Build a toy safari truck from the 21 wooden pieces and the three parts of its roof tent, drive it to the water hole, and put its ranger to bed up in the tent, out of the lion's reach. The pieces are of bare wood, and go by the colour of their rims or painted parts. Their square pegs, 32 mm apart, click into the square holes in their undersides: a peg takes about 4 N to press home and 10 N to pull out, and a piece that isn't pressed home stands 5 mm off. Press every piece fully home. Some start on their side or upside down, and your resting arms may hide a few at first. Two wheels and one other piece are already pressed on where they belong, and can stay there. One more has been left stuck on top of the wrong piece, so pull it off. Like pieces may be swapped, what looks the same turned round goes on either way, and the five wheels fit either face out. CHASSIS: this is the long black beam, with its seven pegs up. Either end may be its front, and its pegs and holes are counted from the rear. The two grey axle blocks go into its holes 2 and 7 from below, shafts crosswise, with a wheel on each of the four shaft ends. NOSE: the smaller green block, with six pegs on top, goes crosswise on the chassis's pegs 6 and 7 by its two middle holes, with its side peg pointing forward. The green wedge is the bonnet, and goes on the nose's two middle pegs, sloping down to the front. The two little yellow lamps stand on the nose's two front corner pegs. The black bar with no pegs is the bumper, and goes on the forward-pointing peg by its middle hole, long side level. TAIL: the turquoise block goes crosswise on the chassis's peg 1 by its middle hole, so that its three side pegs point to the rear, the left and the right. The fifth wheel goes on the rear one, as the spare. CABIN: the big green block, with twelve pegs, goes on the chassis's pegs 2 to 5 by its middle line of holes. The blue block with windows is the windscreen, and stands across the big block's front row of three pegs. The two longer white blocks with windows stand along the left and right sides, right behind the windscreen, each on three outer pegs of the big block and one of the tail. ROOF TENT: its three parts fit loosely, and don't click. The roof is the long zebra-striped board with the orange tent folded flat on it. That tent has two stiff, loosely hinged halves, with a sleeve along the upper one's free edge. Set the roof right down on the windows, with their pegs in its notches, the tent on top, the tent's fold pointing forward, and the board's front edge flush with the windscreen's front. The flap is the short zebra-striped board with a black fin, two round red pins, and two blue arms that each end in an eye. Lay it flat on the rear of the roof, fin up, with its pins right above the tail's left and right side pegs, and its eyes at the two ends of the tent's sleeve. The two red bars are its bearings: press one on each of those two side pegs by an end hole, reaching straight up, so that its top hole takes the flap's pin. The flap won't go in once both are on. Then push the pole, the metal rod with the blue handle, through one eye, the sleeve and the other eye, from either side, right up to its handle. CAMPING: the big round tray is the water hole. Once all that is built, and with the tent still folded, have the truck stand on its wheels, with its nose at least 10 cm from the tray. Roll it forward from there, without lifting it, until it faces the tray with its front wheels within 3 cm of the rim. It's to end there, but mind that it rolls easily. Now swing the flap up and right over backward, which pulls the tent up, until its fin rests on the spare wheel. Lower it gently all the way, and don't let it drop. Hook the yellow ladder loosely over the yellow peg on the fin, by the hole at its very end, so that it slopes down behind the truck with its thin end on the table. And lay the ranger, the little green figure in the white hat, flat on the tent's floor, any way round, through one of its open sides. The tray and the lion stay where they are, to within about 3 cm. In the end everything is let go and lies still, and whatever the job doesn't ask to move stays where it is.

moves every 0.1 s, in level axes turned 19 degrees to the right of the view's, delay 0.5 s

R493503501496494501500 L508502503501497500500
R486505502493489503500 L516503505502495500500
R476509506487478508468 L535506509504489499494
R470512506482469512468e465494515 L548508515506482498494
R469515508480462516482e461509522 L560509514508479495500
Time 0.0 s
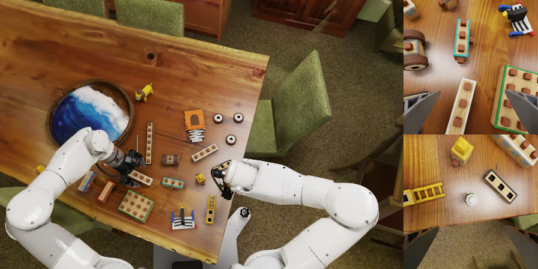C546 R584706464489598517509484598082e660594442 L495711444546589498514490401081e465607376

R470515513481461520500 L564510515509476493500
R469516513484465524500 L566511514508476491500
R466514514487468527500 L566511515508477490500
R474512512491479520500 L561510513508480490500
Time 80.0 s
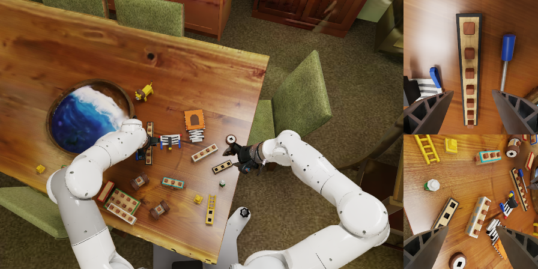C546 R576696484441581496420443521058e669598437 L482724485491597524406500465048e487602405

L498505504500501501470
L499501502500501500470
L499499502501500500482
L498500501500500500488
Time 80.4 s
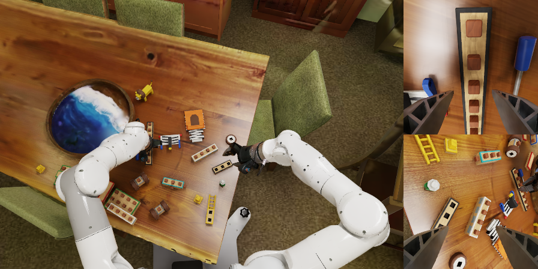C546 R576696484441581496420443521058e669598437 L482734486492597524406501466048e488608408

L498500500500500500488
L498499501501500500488
hold
hold
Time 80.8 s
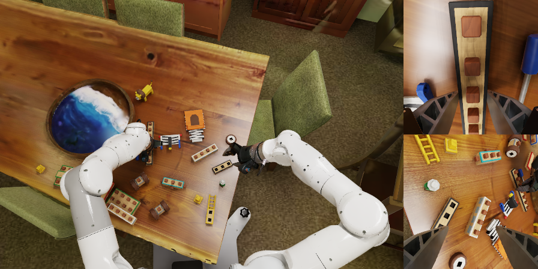C546 R576696484441581496420443521058e669598437 L482736487492597524406500466031e489610409

hold
hold
L499492500
L500483500
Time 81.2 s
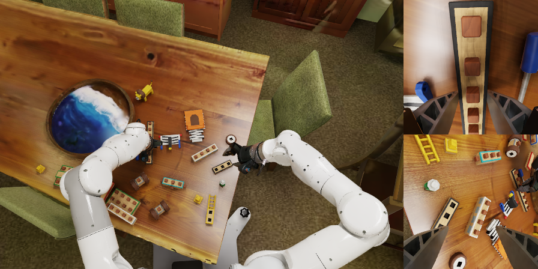C546 R576696484441581496420443521058e669598437 L482736487492597524406501466031e489610409

L502470495497510502490
L506463487494521502490
L512463471494534503490
L517468454492543503490
L524476440491545501490
L525479439492544501490
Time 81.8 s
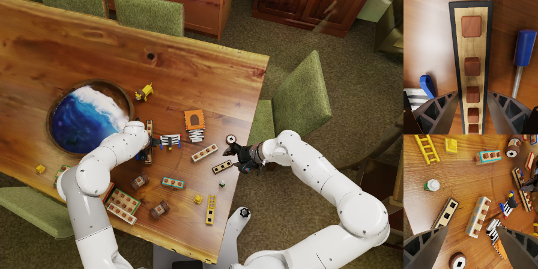C546 R576696484441581496420443521058e669598437 L482727485493597522403498477031e488602405

L526485435493544499490
L527487435494545498490
L525491433495544497490
L526493434496544496490
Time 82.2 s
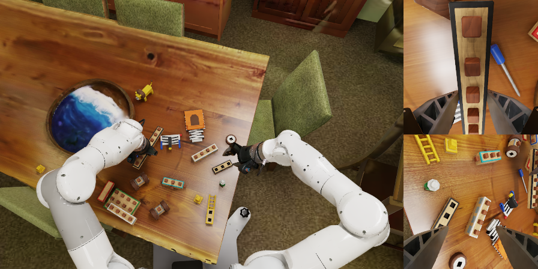C546 R576696484441581496420443521058e669598437 L488715470500599515405495532031e486589397

L525498433496544495490
L526501434497545494490
L524507438499545493490
L523512441499545491490
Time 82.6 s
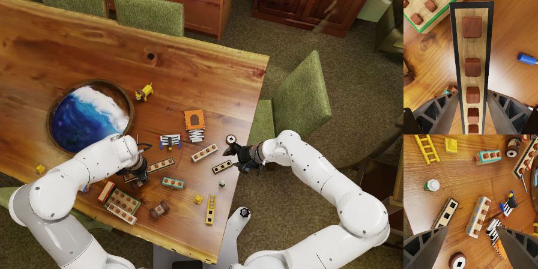C546 R576696484441581496420443521058e669598437 L499708444508600505447500585031e485578385

L517519456500538491490e498506507
L512524471501531492490e496512516
L505522484500518496490
L503517494499506498490
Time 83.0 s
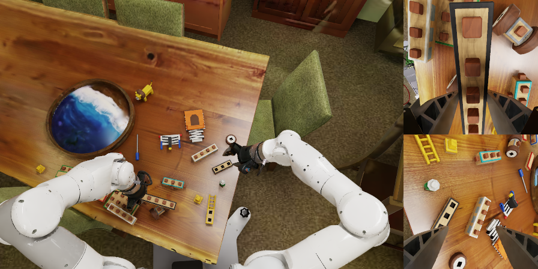C546 R576696484441581496420443521058e669598437 L511709415517598492522504598031e484573378

L501508501
L500502502
L500500502
hold
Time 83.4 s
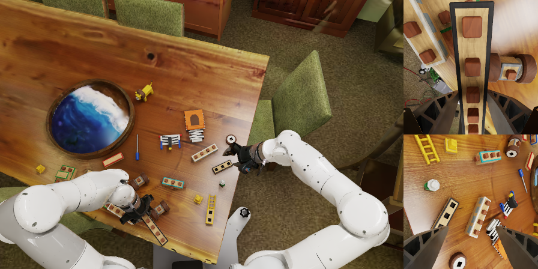C546 R576696484441581496420443521058e669598437 L515718404521597485556501583031e483576380

hold
hold
L499500509
L498500517
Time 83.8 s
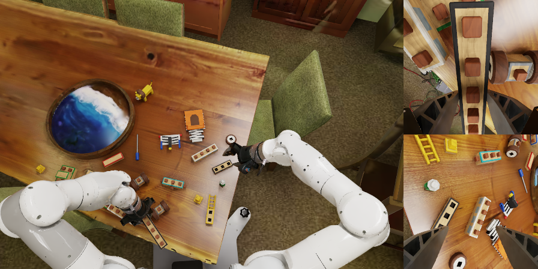C546 R576696484441581496420443521058e669598437 L515719404522596485557500582031e482578382

L495500531
L494500540
L493500546
L493500546
L493500546
L493499546e514511524
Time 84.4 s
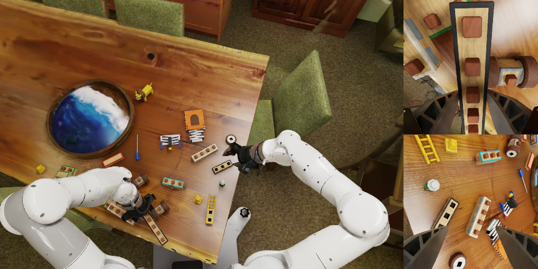C546 R576696484441581496420443521058e669598437 L514719413522596484557500582031e484580387

L493499546e515513524
L492500546
L494500536
L496500526
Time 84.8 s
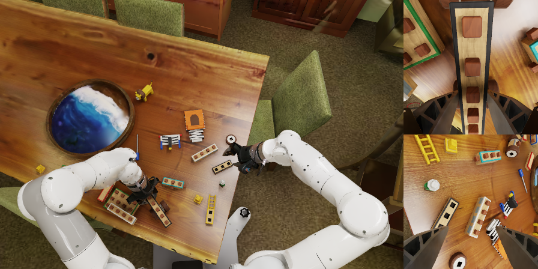C546 R576696484441581496420443521058e669598437 L511719431522596484557500582031e488585396

L498500513
L500500504
hold
hold
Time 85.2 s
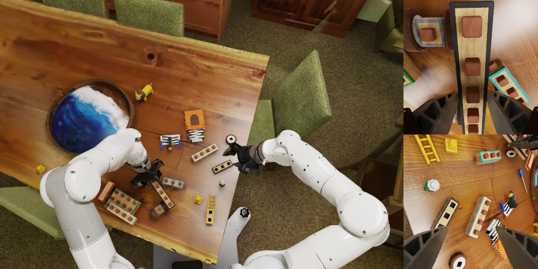C546 R576696484441581496420443521058e669598437 L509719447522596485557500582031e491590403

hold
L499500490
L497500479
L493500468
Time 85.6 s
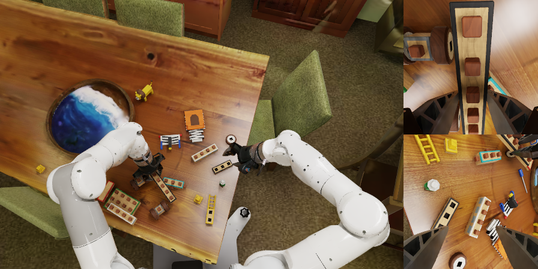C546 R576696484441581496420443521058e669598437 L508719449522596485557500582031e492591404

L492500461
L493503465
L495507472499500501490
L498505485
L500501495
hold
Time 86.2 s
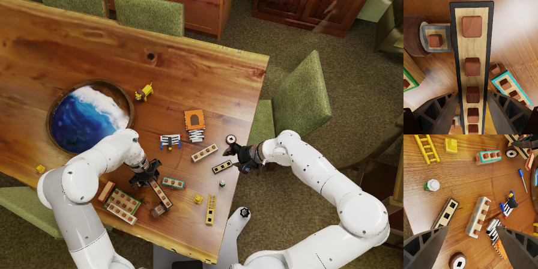C546 R576696484441581496420443521058e669598437 L506719438521597485557500582031e489588400

hold
L499501500
L498502500
L498502500
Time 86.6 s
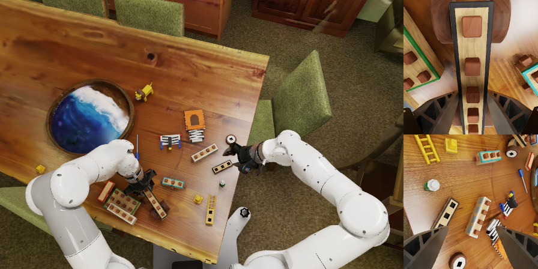C546 R576696484441581496420443521058e669598437 L505721431521597484557501582031e487586396

L499503500
L499504500
L499503500
L499503500
L499503501
L500504500
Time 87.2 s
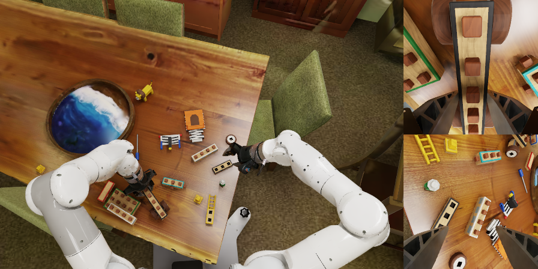C546 R576696484441581496420443521058e669598437 L505722431521597484557501582031e487586396

L500503500
hold
hold
hold
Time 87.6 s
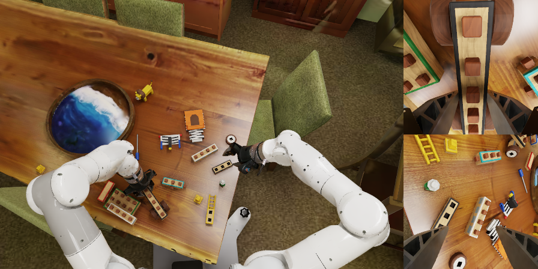C546 R576696484441581496420443521058e669598437 L505723431521597484557501582031e486587396

hold
L499503500
L499505499
L500507498
L500508497
L499505497
L499504497
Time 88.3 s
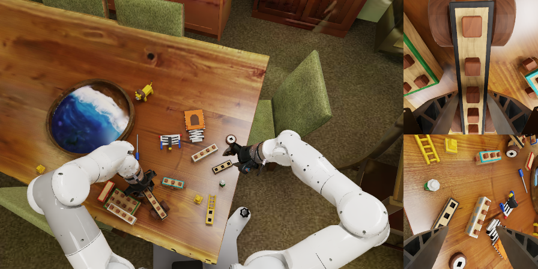C546 R576696484441581496420443521058e669598437 L505724431521597485557501582031e486588397

L499504497
L499504497
L499504497
L499503497
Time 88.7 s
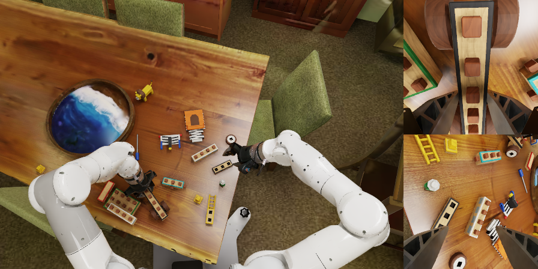C546 R576696484441581496420443521058e669598437 L505725431521597485557501582031e486588397

L500503497
L500504497
L500502499
L500500500500500500490
L500500500500500500514
L500500500500500500514
L500500500500500500510
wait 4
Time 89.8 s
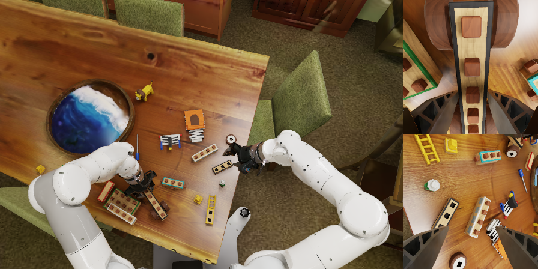C546 R576696484441581496420443521058e669598437 L505725431521597485557501582042e486588397

L499493500
L499485501
L503475506502492498500
L507469509504484497500
L525480522506471494506
L544493534508462491506
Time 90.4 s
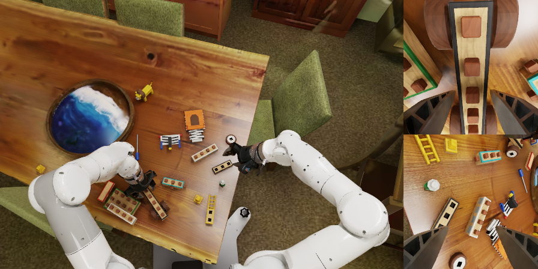C546 R576696484441581496420443521058e669598437 L504725431520597485557501582043e486587396

L553502536507463488500
L555506537505466486500
L555510536503469484500e497522516
L555510538503471483500e499527520
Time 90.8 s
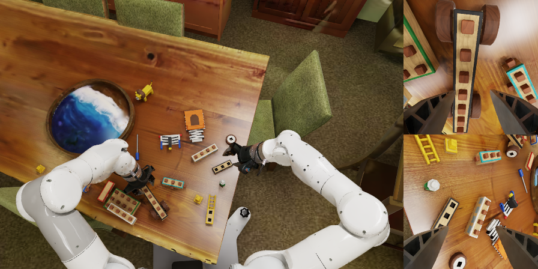C546 R576696484441581496420443521058e669598437 L509715438527596497534493594046e485583391

L553512537502473483500
L555512537501475481500
L550510537501478482500
L547507536500481483500
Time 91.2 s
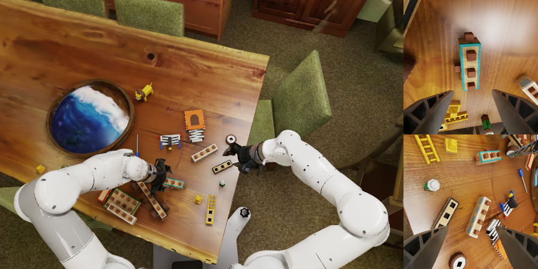C546 R576696484441581496420443521058e669598437 L530717455539589524479483596048e482588393

L534504526500487488500
L522501517501492493500
L509500509500496496500
L504500503
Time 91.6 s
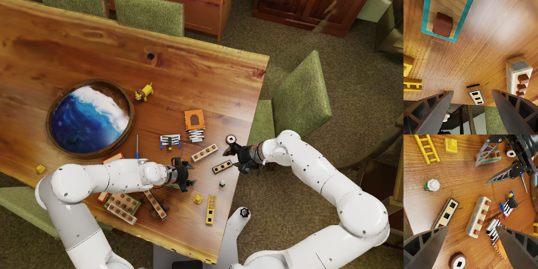C546 R576696484441581496420443521058e669598437 L552722470548577543442492581048e482602401

L500499502
hold
hold
L504506502
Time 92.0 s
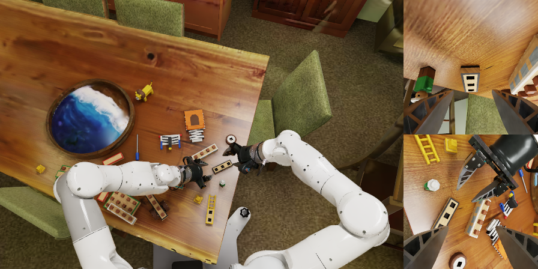C546 R576696484441581496420443521058e669598437 L562724478551571549431500572048e484611406

L507513504500500501500
L509521506
L509523509
L506520507
L504513506
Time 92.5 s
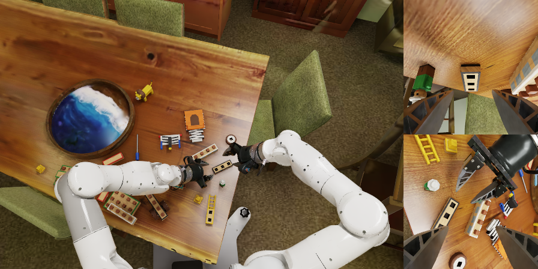C546 R576696484441581496420443521058e669598437 L563725478551570549430500572048e486613407

L502506504500500500470
L501501502500500500470
L500500501500500500482
L500500500500500500488
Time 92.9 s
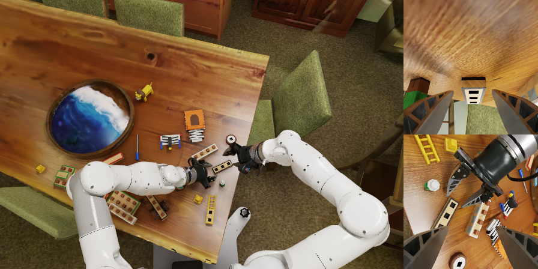C546 R576696484441581496420443521058e669598437 L566733481551571549430500572048e489618410

L500500500500500500488
L500500500500500500488
hold
hold
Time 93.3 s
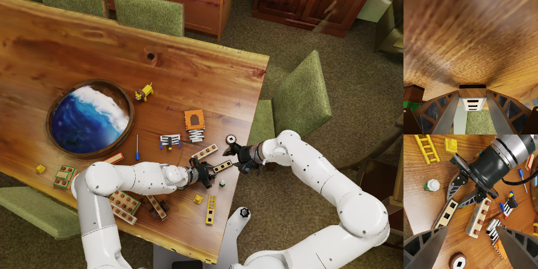C546 R576696484441581496420443521058e669598437 L566735482551571549430500572031e490620411

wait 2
L500492500
L500484500
L499475500497492492490
L499471497494485484490
R496497492497501502487 L496472492490478475490
R491493483493503504487 L494473489487473469490
R483485464483506509493 L492478483484473466490
R477479449475508514500 L493477482484475464490
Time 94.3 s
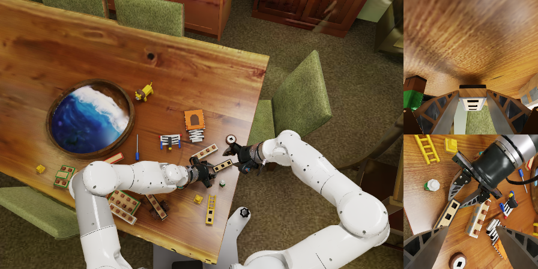C546 R576696484441581496420443521058e670598437 L567729482551570550427504569031e487619408

R475489455476507512500 L491479482484477464490
R474500465480505509500 L490480482483478463490
R480507479489503505500 L489479482482480462490
R486509490497500502500 L489479481482483461490
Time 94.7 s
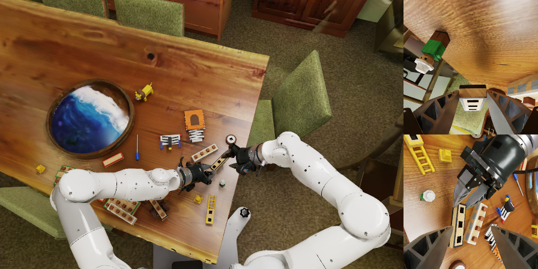C546 R572692476435575489426441533046e671599437 L565718477559556558419548535031e475623396

R492505497 L488480481482485461490
R497501499 L487481480482486461490
R500500501 L487480480481489460490
L487480478480492459490
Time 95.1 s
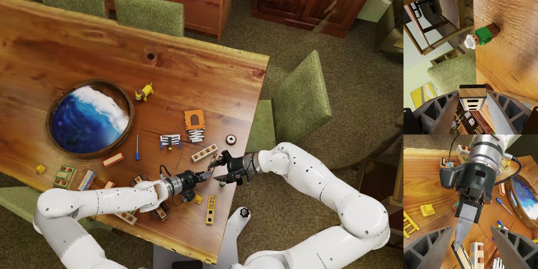C546 R562690462424560476439444555045e671601437 L561709470565538566454589494031e466631380

L485481481482493462490
L486482481483495465490
L489487485488498475490
L492492490492499485490
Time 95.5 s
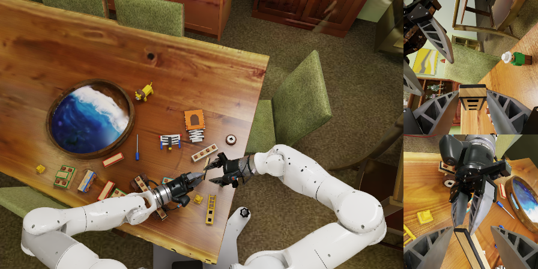C546 R560692461424559475438444555045e669602439 L556699459569514571523589460031e462636365

L495497495496499493490
L498500498
hold
hold
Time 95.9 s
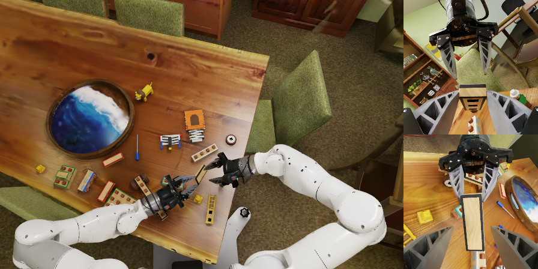C546 R560692461424560475438443555045e669602439 L552693453568499573558562447031e461636359

hold
R494501498
R488503496500500499500
R484508494
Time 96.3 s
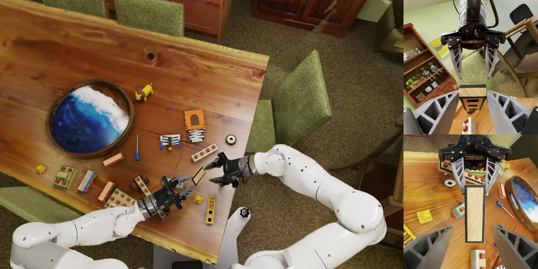C546 R560692461423560475438443555045e668602439 L551692452567498574562556445031e461636357

R483511493
R487511494
R490508495
R495504498500500500473
R499502499500500500473
R500501500500500500486
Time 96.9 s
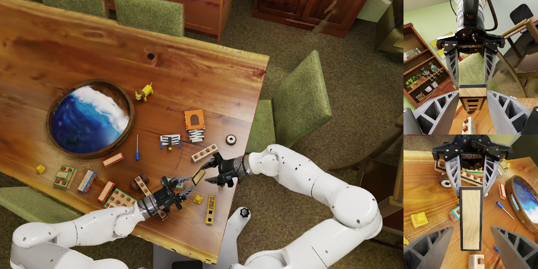C546 R554695459424560476438444555045e665602442 L551692452567498574562556445031e461636357

R500501500500500499488
R500500500500500499488
R500500500500500500488
hold
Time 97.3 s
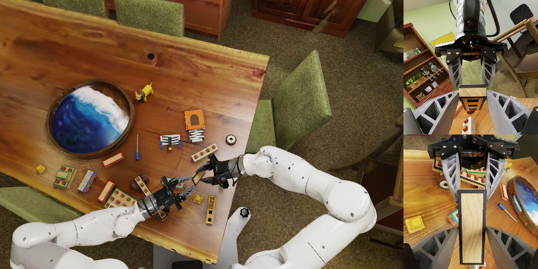C546 R552696458424560475438444555031e662602444 L551692452567498574562556445031e461636357

hold
hold
hold
L501499500500500500514
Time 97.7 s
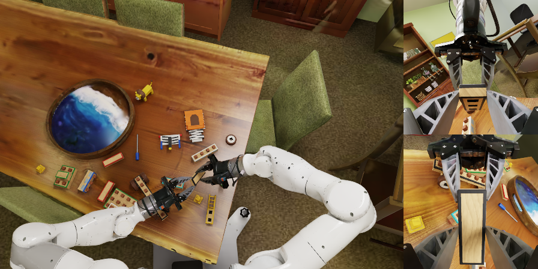C546 R552697458424560475438444555031e662602444 L551692452567498574562556445031e461636357

L501499500500500500514
L500500500500500500511
hold
hold
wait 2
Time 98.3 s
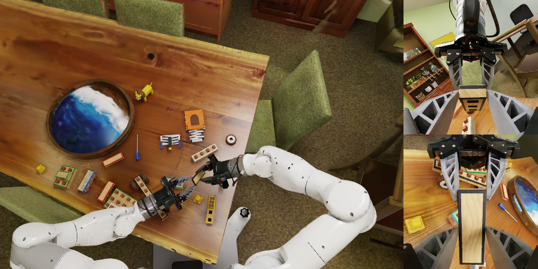C546 R552697458424560475438444555031e662602444 L551692452568498574562556445042e461636357

L494501494
L488501488
L475503478496500505505
L466503470493500509505
L448504473488498516500
L438507478483497521500
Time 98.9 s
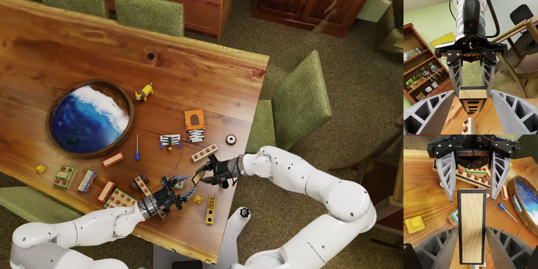C546 R552697458424560475438444555031e662602444 L550692451568498574562556445044e460634354

L431504485484497522500
L433503488485498521500
L431504492485498521500
L431505492485499521500
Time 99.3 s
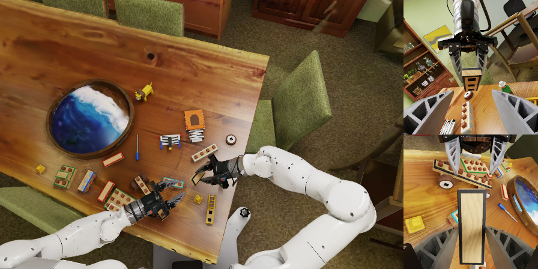C546 R552697458424560475438444555031e662602444 L536695440567517572552558438048e462627337

L428506494486499520500
L429507494486499520500
L429509495485500520500
L430508496485500520500
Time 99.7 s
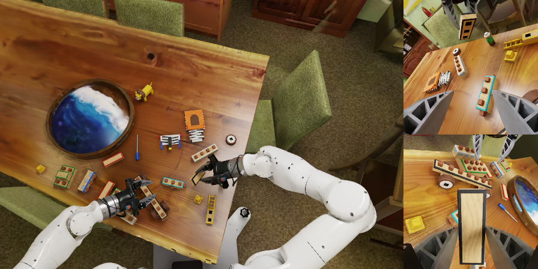C546 R552697458424560475438444555031e662602444 L508700433553555564536554424048e468621316

L429508496485500519500
L431508495485500518500
L430509495486500518500
L431509495486500518500
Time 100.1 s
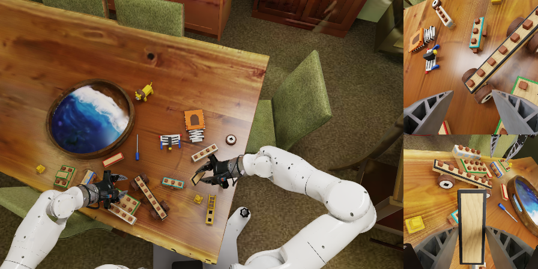C546 R552697458424560475438444555031e662602444 L478704429533581548521543412048e467622319

L430510494485500517500
L431511494485500517500
L434510493487500515500
L439509492488500513500
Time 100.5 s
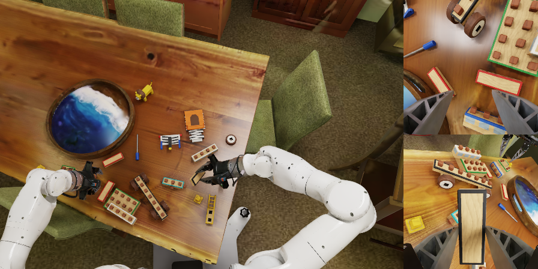C546 R552697458424560475438444555031e662602444 L445709426504597525510525404048e462622333

L455507492491499509500
L472506495494499506500
L486503497498500503500
L497502499
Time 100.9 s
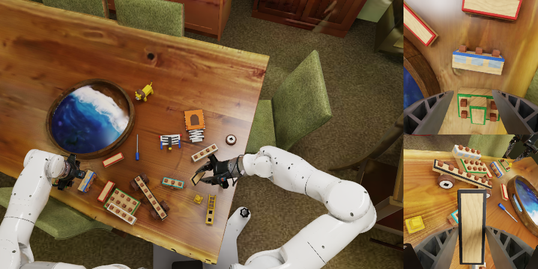C546 R552697458424560475438444555031e662602444 L420712424484598508506509401048e459621345

hold
hold
hold
L499509500499500499500
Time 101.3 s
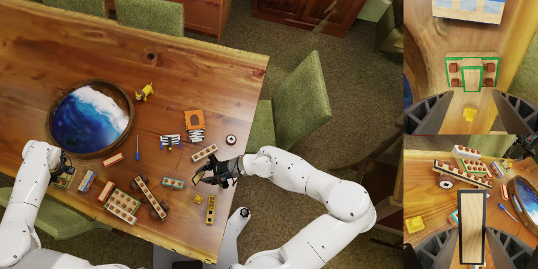C546 R552697458424560475438444555031e662602444 L406714422474597499506500400048e459622353

L498517500
L498523500
L497526500
L497522500
L498516500
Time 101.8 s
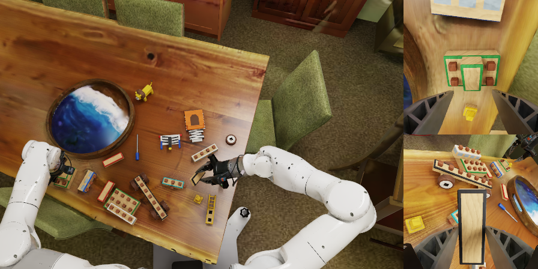C546 R552697458424560475438444555031e662602444 L405717422474597499506500400048e459623355

L500508500500500500470
L501503500500500500470
L501500501500500500482
L501500501500500499488
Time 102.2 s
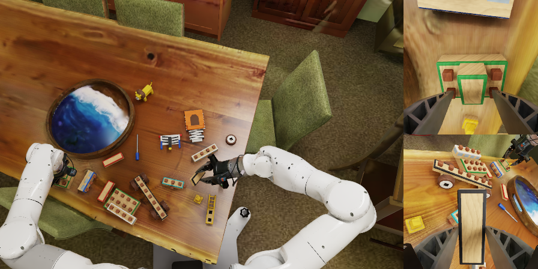C546 R552697458424560475438444555031e662602444 L404725422475597498506500400048e459624358

L501500501500500499488
L501500501500500500488
hold
hold
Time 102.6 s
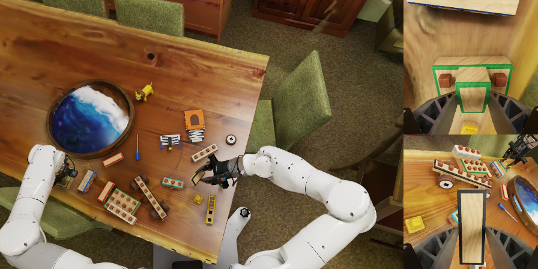C546 R552697458424560475438444555031e662602444 L404727421475597498506500400031e459625359

hold
hold
R506494503501499501490 L500492500
R512487505502499502490 L500483500
